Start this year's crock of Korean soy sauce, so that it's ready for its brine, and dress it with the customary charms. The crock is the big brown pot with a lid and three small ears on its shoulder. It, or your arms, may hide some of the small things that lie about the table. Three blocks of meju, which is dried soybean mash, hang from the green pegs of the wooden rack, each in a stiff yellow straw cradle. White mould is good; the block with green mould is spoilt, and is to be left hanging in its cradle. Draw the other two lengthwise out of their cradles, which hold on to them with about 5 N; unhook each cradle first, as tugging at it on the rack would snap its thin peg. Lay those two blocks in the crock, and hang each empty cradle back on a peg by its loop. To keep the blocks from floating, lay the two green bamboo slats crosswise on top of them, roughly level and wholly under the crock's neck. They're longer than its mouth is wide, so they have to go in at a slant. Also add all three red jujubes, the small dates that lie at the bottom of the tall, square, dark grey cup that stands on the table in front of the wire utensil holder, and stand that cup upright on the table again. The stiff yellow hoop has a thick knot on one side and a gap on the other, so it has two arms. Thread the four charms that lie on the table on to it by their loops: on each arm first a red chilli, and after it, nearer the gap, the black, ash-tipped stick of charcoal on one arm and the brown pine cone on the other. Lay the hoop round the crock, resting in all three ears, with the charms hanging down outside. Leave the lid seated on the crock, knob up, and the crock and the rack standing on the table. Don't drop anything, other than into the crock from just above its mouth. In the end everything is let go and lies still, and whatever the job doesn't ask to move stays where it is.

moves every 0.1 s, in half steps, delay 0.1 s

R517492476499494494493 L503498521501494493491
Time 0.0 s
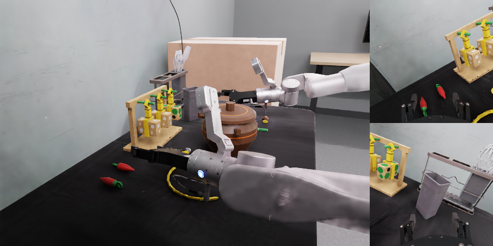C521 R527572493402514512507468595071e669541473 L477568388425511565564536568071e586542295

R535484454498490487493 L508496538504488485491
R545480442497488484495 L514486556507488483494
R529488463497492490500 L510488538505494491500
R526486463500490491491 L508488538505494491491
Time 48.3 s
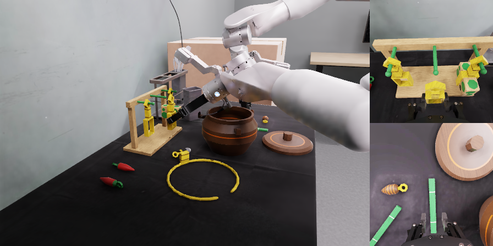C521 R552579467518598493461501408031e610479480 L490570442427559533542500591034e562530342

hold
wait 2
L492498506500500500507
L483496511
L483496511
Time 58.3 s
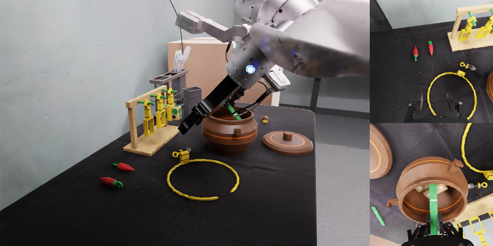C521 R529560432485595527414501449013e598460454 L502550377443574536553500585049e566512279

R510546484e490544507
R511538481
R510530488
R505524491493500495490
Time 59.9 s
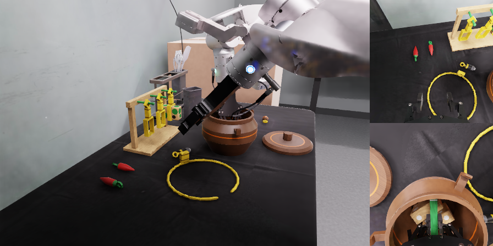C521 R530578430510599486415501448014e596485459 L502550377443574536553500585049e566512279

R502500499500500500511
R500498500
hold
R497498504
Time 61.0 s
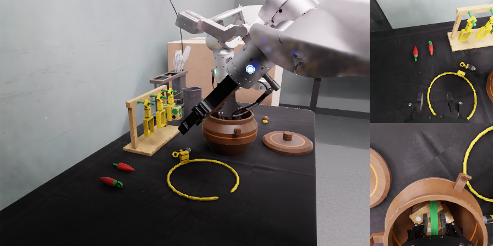C521 R530577429510599486414501448025e596484459 L502550377443574536553500585049e566512279

R495400498
R497402499
R507436528502502504500
R515470557504504504500e527450536
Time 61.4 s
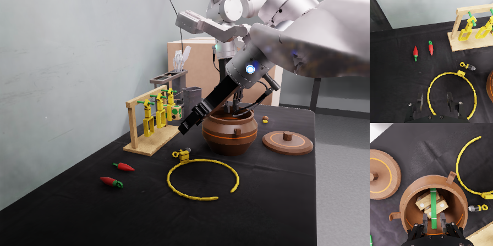C521 R531560430509599486414501448025e598475462 L502550377443574536553500585049e566512279

R518490558506504504500e522458527
R518496560505502502500
R522502563
R526508574503502501500
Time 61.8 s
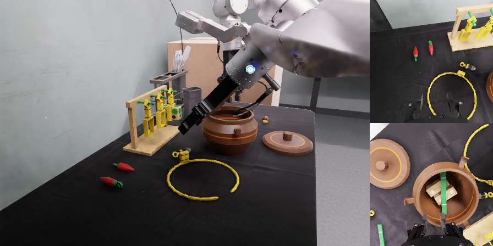C521 R534557441507599488414500450025e603468469 L502550377443574536553500585049e566512279

R517504547e516476514
R518504545e514476511
R520506559504500500500
R526510574
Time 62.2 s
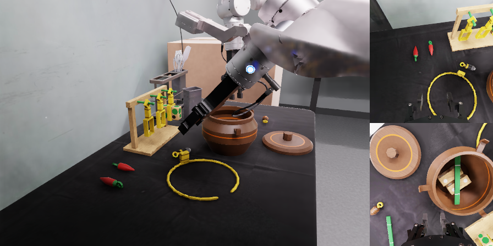C521 R538558452507599489413500450025e607465474 L502550377443574536553500585049e566512279

R517506547
R516506546501502502500
R519508556
R526510574503502501500
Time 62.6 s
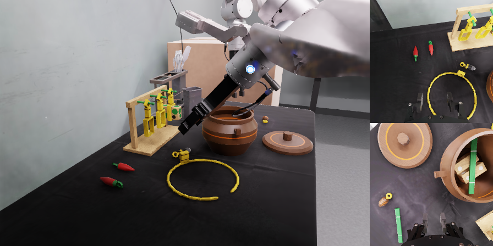C521 R542560463506599490413500451025e611465479 L502550377443574536553500585049e566512279

R517506547
R515512544
R518522554501500502500
R526528570
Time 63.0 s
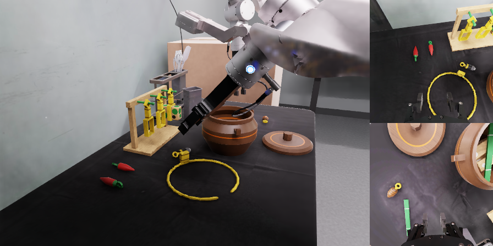C521 R545562474505600491413500451025e615465483 L502550377443574536553500585049e566512279

R519520544
R515526539503502501500e514526520
R516538546e515536522
R520546550
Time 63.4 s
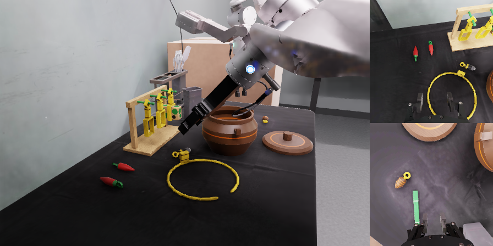C521 R549566485504600493413500451025e619469487 L502550377443574536553500585049e566512279

R512532534
R511528528502502499500
R511528526
R512530525
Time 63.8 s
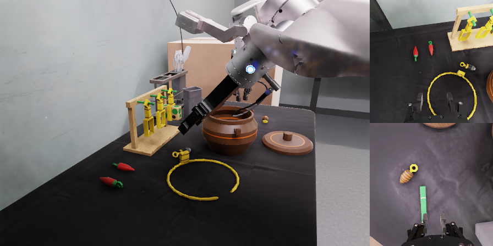C521 R551573492504600493412500452025e620473489 L502550377443574536553500585049e566512279

R509524522501502502500e510524511
R506520517e510522511
R505516511
R504514507
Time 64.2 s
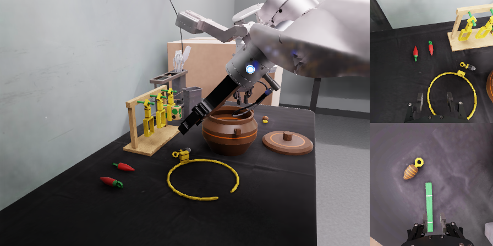C521 R553577496503600494412500452025e622477490 L502550377443574536553500585049e566512279

R504512509
R505512511
R506512513
R504510509
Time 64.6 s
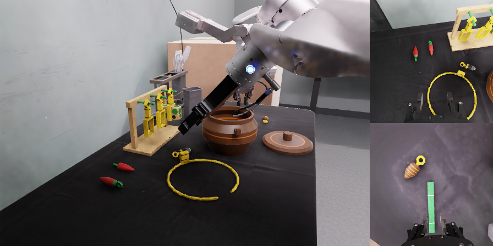C521 R553579497503600494412500452025e622478491 L502550377443574536553500585049e566512279

R502506504
hold
hold
hold
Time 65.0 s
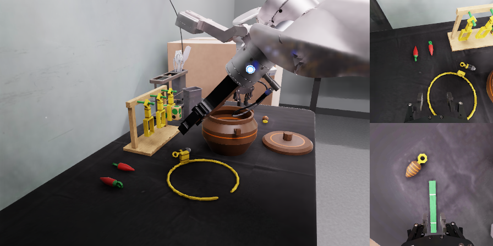C521 R553580498503600494412500453025e622479491 L502550377443574536553500585049e566512279

R501518497
R499532498
R502536499
R502530499
R502524499
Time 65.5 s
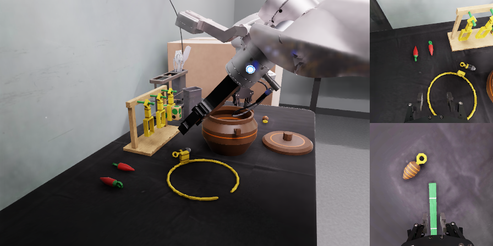C521 R553585498503600494412500453025e621482490 L502550377443574536553500585049e566512279

R501514497
R499512498e503516501
R499514498e503518501
R501516497
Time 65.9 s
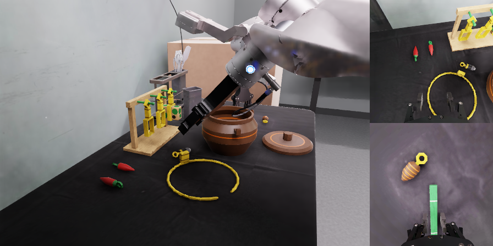C521 R553588498503600494412500452025e620484489 L502550377443574536553500585049e566512279

R500516500
R498516501
R498510496
R499502498500500500475
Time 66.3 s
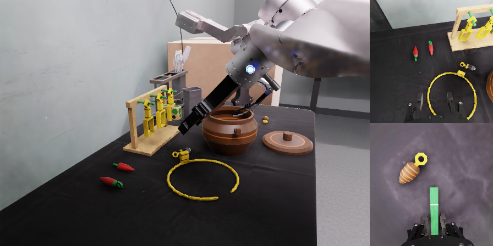C521 R554591498503600494412500453025e620486489 L502550377443574536553500585049e566512279

R501502497502500499475
R499502498500500500485
R499502498500500500488
R499502498500500500488
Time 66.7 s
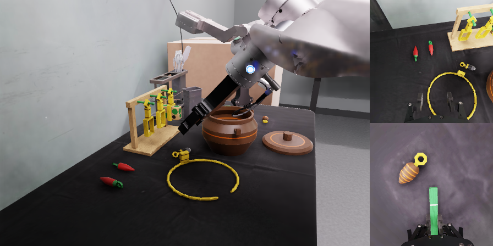C521 R554591498503600494412500453013e620486489 L502550377443574536553500585049e566512279

R499500498500500500488
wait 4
R497470495500504500490
R495440489498506501490
R483416470493520504490
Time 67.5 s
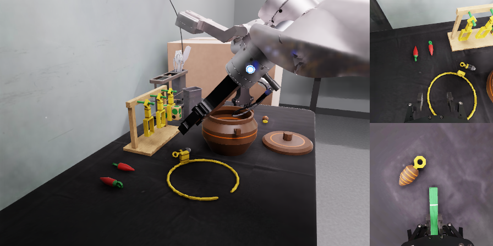C521 R554588497504600494411501454013e620485490 L502550377443574536553500585049e566512279

R476412452489532505490
R472414438487534504490
R472418438487534504490
R468430431487536506490
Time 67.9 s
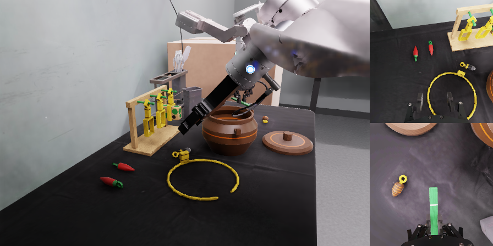C521 R549572487500599486403496475013e623477492 L502550377443574536553500585049e566512279

R468440427487536506490
R471458427487530504490e499472494
R471470432489526505490e494476492
R477480444495522503490
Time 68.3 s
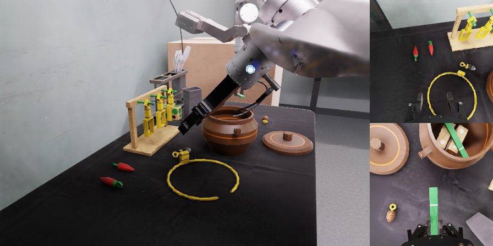C521 R543562472492597478400492500013e624472492 L502550377443574536553500585049e566512279

R479482439492522502490
R473482433490524503490
R473484433491522504490
R473486433491522504490
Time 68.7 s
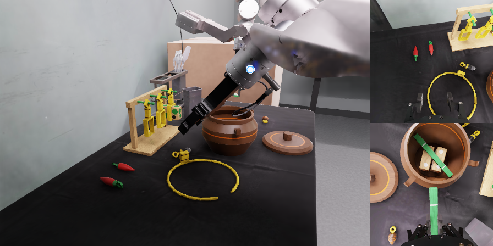C521 R538559460486596474402490519013e622471490 L502550377443574536553500585049e566512279

R473484433490524503490
R477484435490520503490
R478480437490522503490
R475480436490524503490
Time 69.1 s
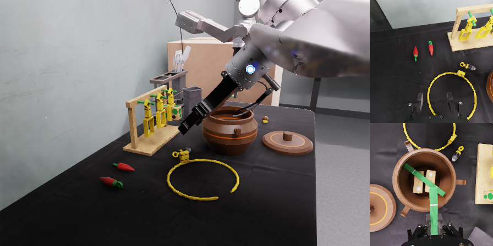C521 R533556447479594471407490536013e620472489 L502550377443574536553500585049e566512279

R477480440491522504490
R481482449491520504490
R486484458492520502490
R487486464492516502490
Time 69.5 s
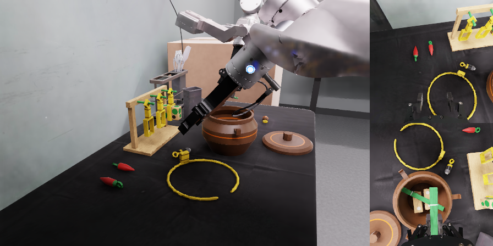C521 R528553437472591470415491551013e618474488 L502550377443574536553500585049e566512279

R489488470494512501490
R493492481496508502490
R494494483495510503490e501520502
R495494485494514501490
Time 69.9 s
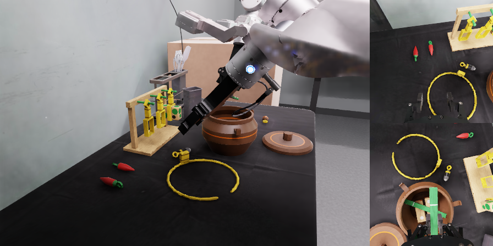C521 R527551432469590470420492559013e617476487 L502550377443574536553500585049e566512279

R496494487494514501490
R494492487495514503490
R495494489495514503490
R496494491490524503490
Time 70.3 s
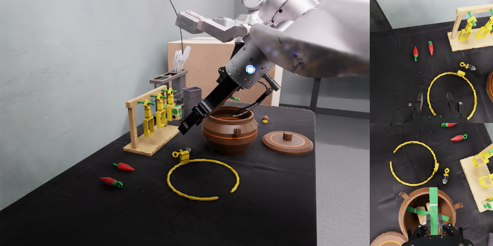C521 R525550429465589470426493567013e618481488 L502550377443574536553500585049e566512279

R495494494487534504490
R498498496484536503490e521536514
R502500499484536503490e520526513
R500498504493520504490
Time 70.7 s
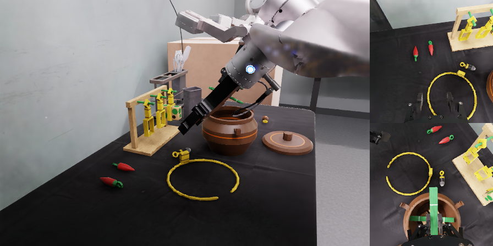C521 R525549428456585472444499583013e620487489 L502550377443574536553500585049e566512279

hold
R498496501
R497496504
R497496504
R497498504
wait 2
R502528504
R504556504501500497490
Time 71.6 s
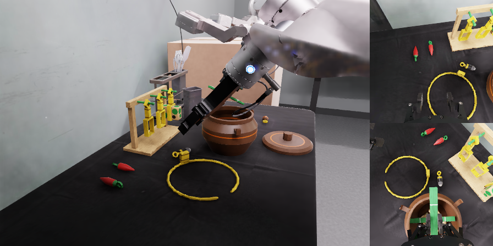C521 R525549428454584472448500586013e622489490 L502550377443574536553500585049e566512279

R513574505502500495490
R513568503
R516558501
R519552506e506508504
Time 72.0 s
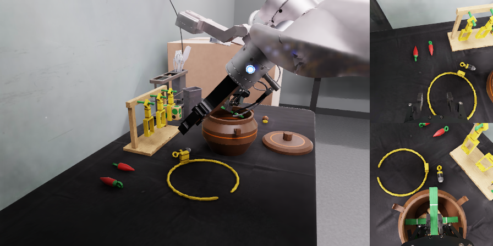C521 R526561429454584473448499586013e622493490 L502550377443574536553500585049e566512279

R518540509500500496490e504502503
R517532507
R509526505505502491490
R508528503509500487490
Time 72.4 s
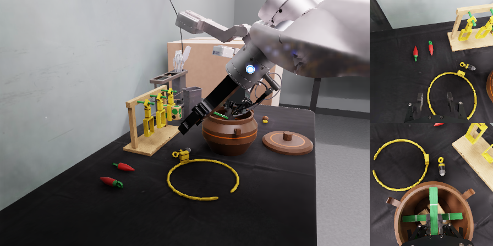C521 R529569431456586473449500586013e622494490 L502550377443574536553500585049e566512279

R500522496511498481490
R497518495514500478490
R492510493515500477490
R492508493514498475490e437456444
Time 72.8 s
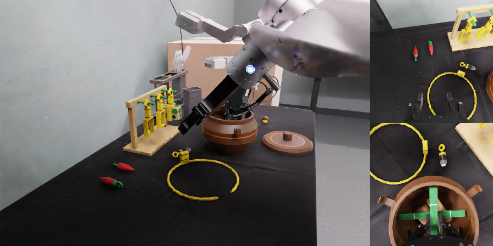C521 R529573431468593481449500586013e615493484 L502550377443574536553500585049e566512279

R493506495514500475490e436448438
R490506503520500477490
R493510499517500476490
R495512498515498477490
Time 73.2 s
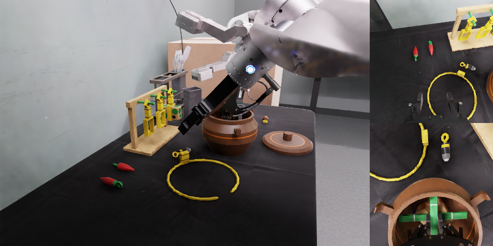C521 R528575430486599491449501586013e604486473 L502550377443574536553500585049e566512279

R496508500511500486514e469474446
R496502500504500496513e486480476
R498498505503500501511
hold
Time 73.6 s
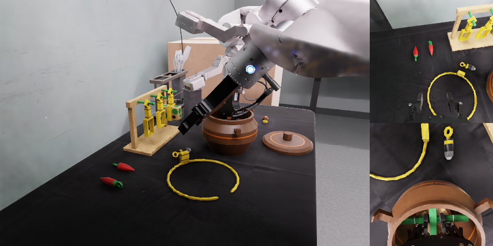C521 R528576430494600496449500586024e599483464 L502550377443574536553500585049e566512279

hold
hold
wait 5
R500470500 L503488483
R500440500 L506476466498502496500
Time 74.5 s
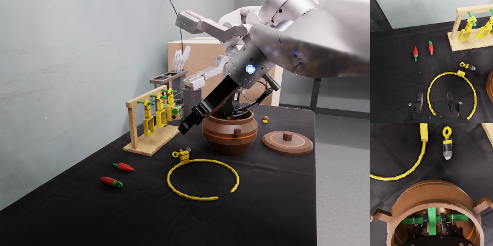C521 R528576430494600496449500586025e599482464 L502549377443574536553500585049e567512278

R494430501 L504474462
R493432508 L502472463
R496428511504502503500 L507472461497502499500
R494432510503504505500 L506474463
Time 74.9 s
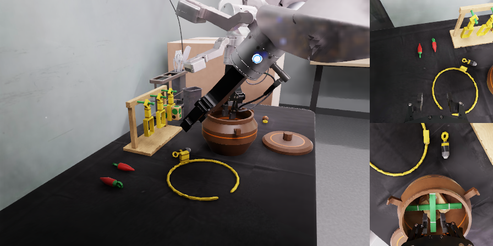C521 R528563430495600496450501586025e600473465 L504545370445576536554500584049e569506273

R488450526504514513509 L501484479
R484466544506526521509e528450524 L499494494
R485476550505530524514e531448523
R485480554510530524509
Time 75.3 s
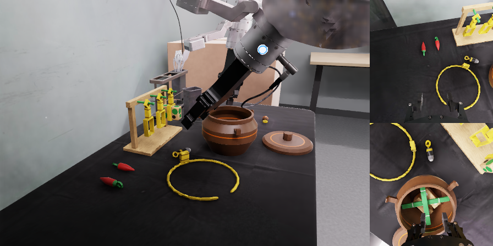C521 R526554434483599499462494592034e604464468 L504542366446576535555501584049e571501269

R486486554508530525513
R486486549505530524509
R486486549505532524513
R486486549507532523509
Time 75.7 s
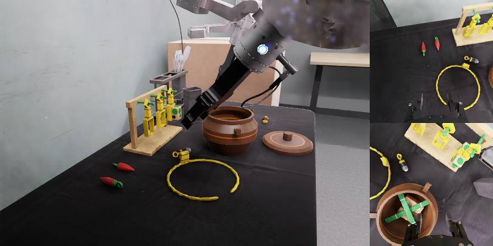C521 R523552445467594509485485598049e609459473 L504542366446576535555501584049e571501269

R487488546507530523512e519530539
R487488546505530524508e520546546
R488496539501530524510
R486496540503530523506
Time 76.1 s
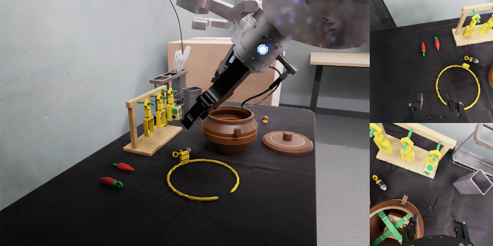C521 R520549455455586523511480597063e612463479 L504542366446576535555501584049e571501269

R486500545505530524506e507548523
R487504546505530524500e504558522
R491516540503530523500
R489514541503530523500
